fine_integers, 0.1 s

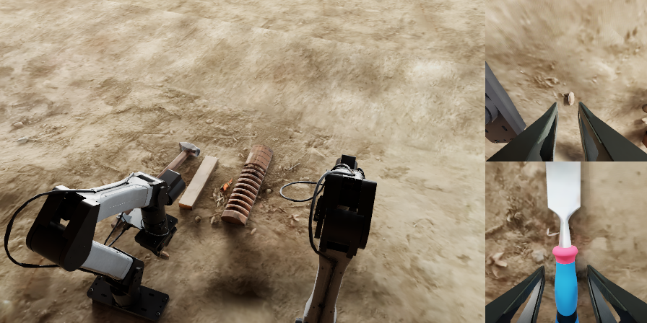R 384 -207 328, 19 2 -98, 4 -100 -1, 61. L 142 210 346, -2 3 -100, 99 -14 -3, 31. Camera -373 -202 1334, 65 23 -72, 33 -94 0
38425,-20677,32832,-31154,-671,-2983,6128,14221,21026,34585,-23505,-20309,25,3139

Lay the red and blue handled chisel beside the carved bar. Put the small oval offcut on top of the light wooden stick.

38415,-20678,32800,-31153,-675,-2987,6101,14398,20652,34662,-23296,-21075,-11,3153
